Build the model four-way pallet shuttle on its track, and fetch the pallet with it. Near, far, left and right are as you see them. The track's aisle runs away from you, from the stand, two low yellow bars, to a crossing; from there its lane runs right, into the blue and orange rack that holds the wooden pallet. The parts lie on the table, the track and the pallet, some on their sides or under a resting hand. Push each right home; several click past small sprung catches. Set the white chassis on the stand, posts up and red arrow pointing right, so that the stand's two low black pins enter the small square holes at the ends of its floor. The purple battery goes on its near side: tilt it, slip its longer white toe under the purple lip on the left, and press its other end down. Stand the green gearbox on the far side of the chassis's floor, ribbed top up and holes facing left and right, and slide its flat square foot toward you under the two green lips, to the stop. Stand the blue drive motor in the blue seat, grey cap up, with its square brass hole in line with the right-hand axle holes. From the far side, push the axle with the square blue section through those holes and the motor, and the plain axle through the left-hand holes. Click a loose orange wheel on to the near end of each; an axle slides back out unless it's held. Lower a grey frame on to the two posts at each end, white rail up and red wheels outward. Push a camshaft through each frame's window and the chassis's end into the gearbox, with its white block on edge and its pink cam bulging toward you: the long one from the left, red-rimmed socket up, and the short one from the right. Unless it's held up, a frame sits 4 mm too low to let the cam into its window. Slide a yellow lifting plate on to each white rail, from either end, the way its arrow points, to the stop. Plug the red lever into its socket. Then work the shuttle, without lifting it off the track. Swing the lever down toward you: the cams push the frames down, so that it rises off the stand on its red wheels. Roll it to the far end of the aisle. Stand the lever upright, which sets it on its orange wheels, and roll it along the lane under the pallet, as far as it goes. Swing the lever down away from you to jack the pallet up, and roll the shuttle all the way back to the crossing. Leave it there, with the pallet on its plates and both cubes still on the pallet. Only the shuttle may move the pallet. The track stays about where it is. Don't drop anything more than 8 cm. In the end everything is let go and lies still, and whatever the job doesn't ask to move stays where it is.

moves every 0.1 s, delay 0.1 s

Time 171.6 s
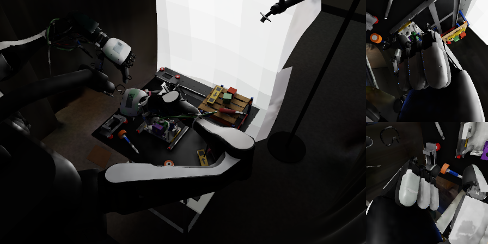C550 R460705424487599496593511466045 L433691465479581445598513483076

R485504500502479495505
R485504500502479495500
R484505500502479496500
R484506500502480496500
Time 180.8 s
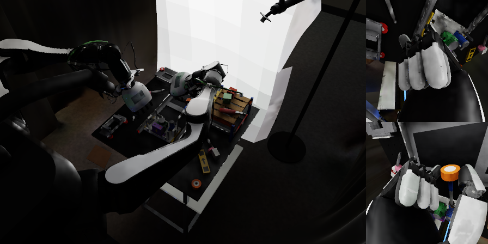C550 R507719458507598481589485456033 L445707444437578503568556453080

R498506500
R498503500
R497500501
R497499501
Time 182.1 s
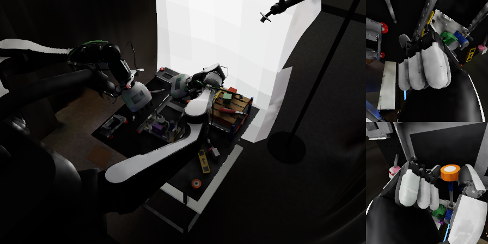C550 R507721458507598481589485456033 L445707443437578503568556453080

hold
hold
R498499500
hold
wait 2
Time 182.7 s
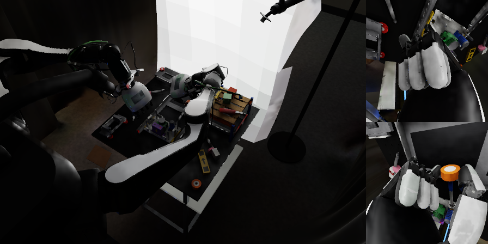C550 R507721458507598481589485456033 L445707443437578503568556453080

hold
R500502499500501500490
R500504499501502500490
R501504498
R502505497501503500490
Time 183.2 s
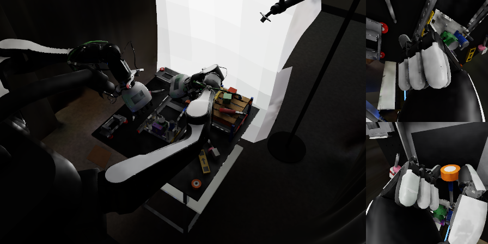C550 R506722458506598482588486455033 L445707443437578503568556453080

R503503498
R503501499
R502500500
hold
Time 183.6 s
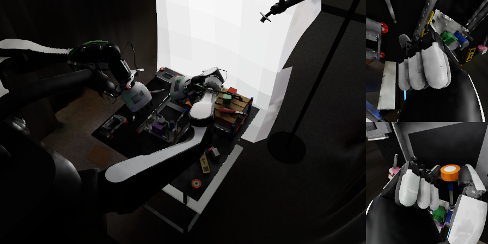C550 R507722457506598482587486453033 L445707443437578503568556453080

hold
R499500497
R498500495499500500490
R499500492499501500490
R500500492
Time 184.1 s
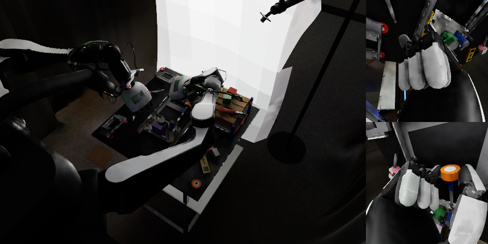C550 R505723456506598482587486453033 L445707443437578503568556453080

R501500492500502500490
R500501492
R500500492500502500490
R500500492500503500490
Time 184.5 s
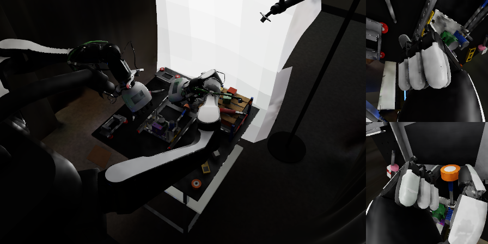C550 R505723453505598481586486451033 L445707443437578503568556453080

R500500492
R499500492
R498500492
R499500492500501500490
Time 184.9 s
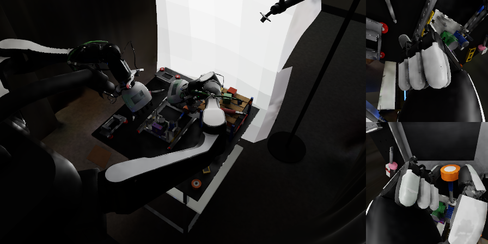C550 R504722450505598482585486450033 L445707443437578503568556453080

R498500492
R497500493
R497500493
R497500493
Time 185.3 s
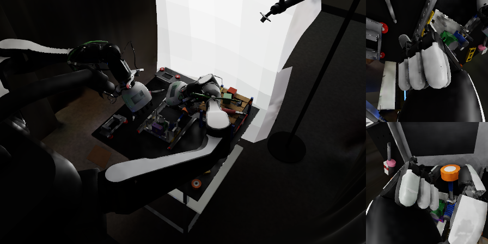C550 R503722448505598481585486449033 L445707443437578503568556453080

R498500495
R500500498
hold
hold
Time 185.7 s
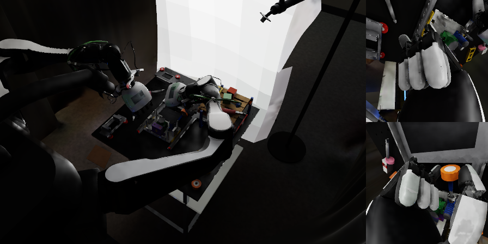C550 R502722447505598481585486449033 L445707443437578503568556453080

R500501497500501500490
R499501494500502499490
R498500493
R497500493
R497501493500501500490
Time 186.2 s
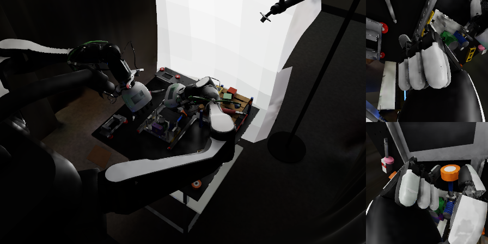C550 R501722445505598481584486448033 L445707443437578503568556453080

R498501494
R498501493
R497501493
R497501493
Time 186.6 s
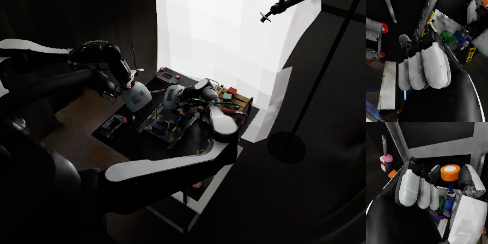C550 R500723443504598481584486447033 L445707443437578503568556453080

R497501494
R496501493499500500490
R497501494
R497501495
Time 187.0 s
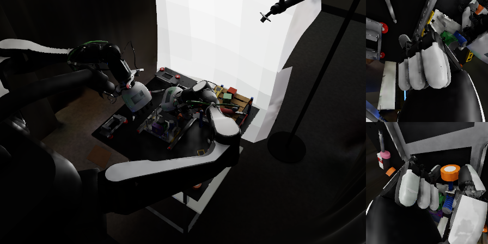C550 R498723440504598481584486447033 L445707443437578503568556453080

R497500495
R497500495
R498501495
R499500496
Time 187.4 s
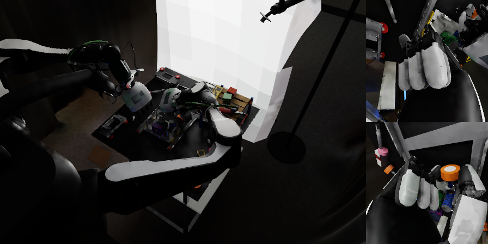C550 R497723439504598481584486447032 L445707443437578503568556453080

R498500496
R498501496
R499501497
R499501496
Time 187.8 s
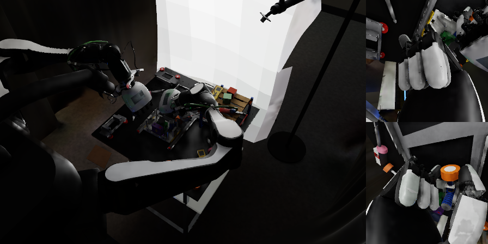C550 R497723438504598481583486447032 L445707443437578503568556453080

R498501495
R498501496
R498501498
R499501498
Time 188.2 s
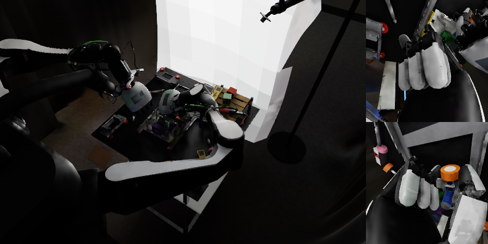C550 R497723437505598481583486446032 L445707443437578503568556453080

R498501498
R499501498
R499501498
R499501498
R499501498
R499501498
R498501498
R499501498
hold
hold
hold
R499501499
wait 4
R499501499499500501515
R500500499499500501515
R500500500499500500511
R500500502501500499507
